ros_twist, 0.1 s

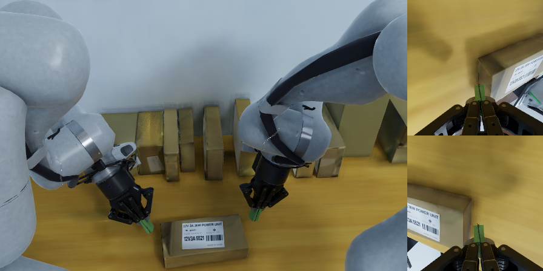R 354 -111 59, -20 29 -94, 19 -93 -33, 0. L 336 148 53, -33 -52 -79, 13 -85 50, 0. Camera -330 53 892, 77 -4 -64, -6 -100 0

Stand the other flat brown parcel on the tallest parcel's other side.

right_twist: {linear: {x: -0.003, y: 0.005, z: -0.024}, angular: {x: 0.00, y: 0.00, z: 0.00}}
right_gripper: {position: 0.000}
left_twist: {linear: {x: 0.000, y: -0.005, z: -0.020}, angular: {x: 0.00, y: 0.00, z: 0.00}}
left_gripper: {position: 0.000}
